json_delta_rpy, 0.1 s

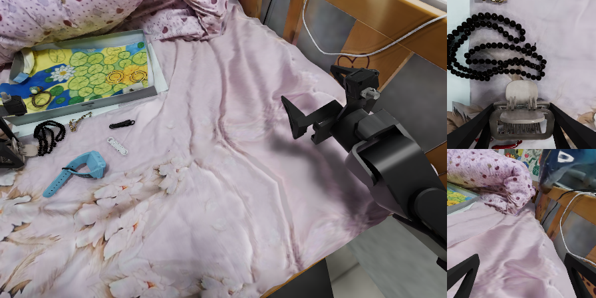R 492 -131 140, 91 42 -5, 41 -85 33, 99. L 416 477 23, 3 -9 -100, -82 -57 2, 62. Base. Camera 218 27 401, 48 0 -87, 0 -100 0

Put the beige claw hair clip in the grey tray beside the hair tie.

{"left": {"position": {"x": 0.8, "y": -0.3, "z": 3.0}, "rotation": {"roll": -0.1, "pitch": -0.1, "yaw": 0.0}, "grip": 0.52}}
